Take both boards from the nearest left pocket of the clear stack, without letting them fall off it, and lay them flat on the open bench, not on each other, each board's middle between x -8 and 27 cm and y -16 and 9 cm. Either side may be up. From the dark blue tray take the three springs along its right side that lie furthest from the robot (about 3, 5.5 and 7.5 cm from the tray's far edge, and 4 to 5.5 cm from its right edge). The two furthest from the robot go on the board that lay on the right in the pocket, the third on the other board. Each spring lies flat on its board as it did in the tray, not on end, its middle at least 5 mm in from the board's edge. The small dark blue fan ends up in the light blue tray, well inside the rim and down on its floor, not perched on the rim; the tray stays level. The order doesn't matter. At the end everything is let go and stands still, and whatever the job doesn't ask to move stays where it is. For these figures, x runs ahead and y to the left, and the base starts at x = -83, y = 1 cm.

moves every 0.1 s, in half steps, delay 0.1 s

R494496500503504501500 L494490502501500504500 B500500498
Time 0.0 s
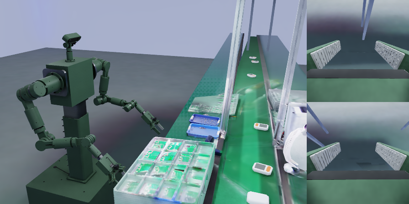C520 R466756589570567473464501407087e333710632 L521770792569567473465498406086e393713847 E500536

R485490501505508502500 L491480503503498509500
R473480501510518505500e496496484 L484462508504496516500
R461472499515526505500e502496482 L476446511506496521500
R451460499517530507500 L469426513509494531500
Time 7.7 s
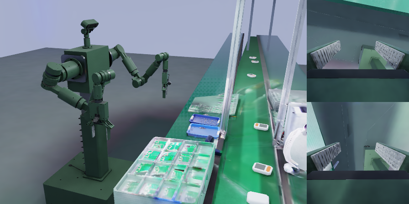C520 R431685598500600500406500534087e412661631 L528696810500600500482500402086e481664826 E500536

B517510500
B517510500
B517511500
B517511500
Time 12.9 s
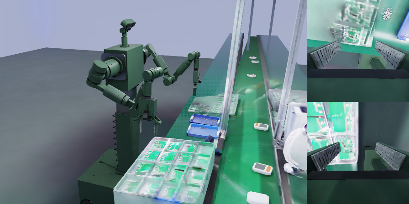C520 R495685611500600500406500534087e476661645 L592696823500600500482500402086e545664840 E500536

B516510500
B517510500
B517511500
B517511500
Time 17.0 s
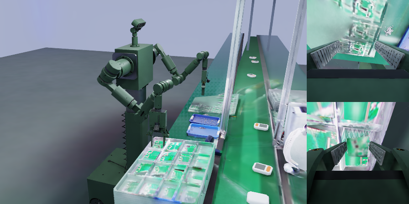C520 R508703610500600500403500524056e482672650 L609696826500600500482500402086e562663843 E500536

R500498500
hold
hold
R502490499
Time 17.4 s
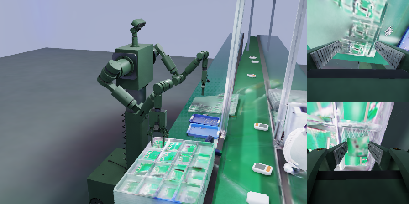C520 R508703610501600500403501524056e482672650 L609696826500600500482500402086e562663843 E500536

R502482499
R499476498
R499472498
R502472499
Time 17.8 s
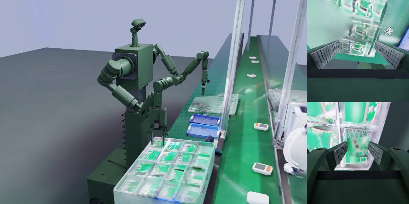C520 R508698610500600500403500524056e484670648 L609696826500600500482500402086e562663843 E500536

R502476499
R500488500
R500496500
hold
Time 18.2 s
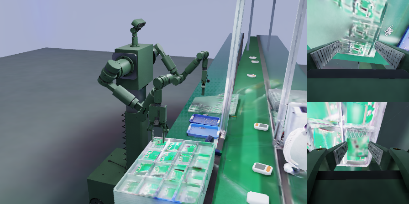C520 R508695610501600500403501524056e486668648 L609696826500600500482500402086e562663843 E500536

hold
R506498506
R511498513
R521498522
R527498528
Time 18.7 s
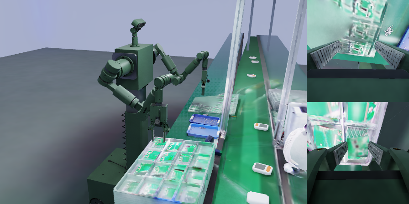C520 R511695613501600500403501524056e487667650 L609696826500600500482500402086e562663843 E500536

R537498538
R544498544498502501500
R548498549
R548500550
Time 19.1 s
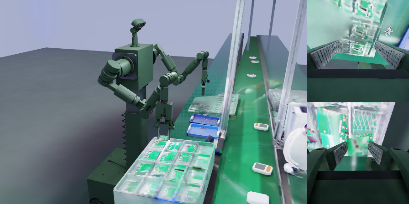C520 R520695622500600499403500525056e491666658 L609696826500600500482500402086e562663843 E500536

R548500550498500501500
R546498549498502501500e521484552
R548498550e521482552
R549498552498502501500
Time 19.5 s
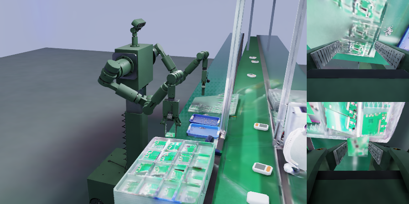C520 R530695633500600498404500527056e495663668 L609696826500600500482500402086e562663843 E500536

R546500551
R546500549
R545504547499502503500
R542510544
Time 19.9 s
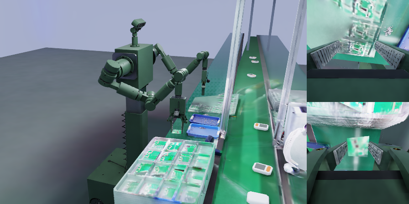C520 R541695643499600497404500528056e497660676 L609696826500600500482500402086e562663843 E500536

R532522535
R525532527
R515546518
R508558510e473530495
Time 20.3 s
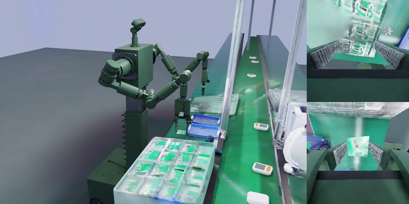C520 R547702649499600496404500528056e496661680 L609696826500600500482500402086e562663843 E500536

R502566506e469536490
R496566499
R496564501
R498560501
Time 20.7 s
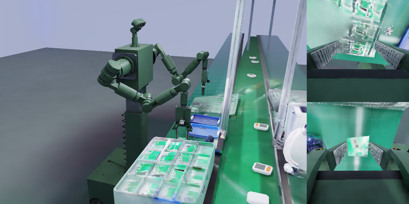C520 R547718650499600496404500528056e490668680 L609696826500600500482500402086e562663843 E500536

R497548499
R497540499
R498530501
R498522501e486512490
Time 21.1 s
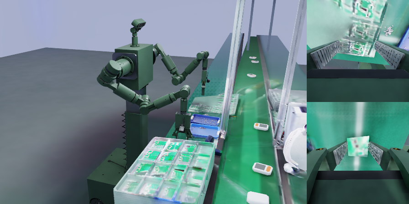C520 R547726650499600497404500528056e487671680 L609696826500600500482500402086e562663843 E500536

R498510501498502501507e490508489
R497502499498502501507
R500500500500500500506
hold
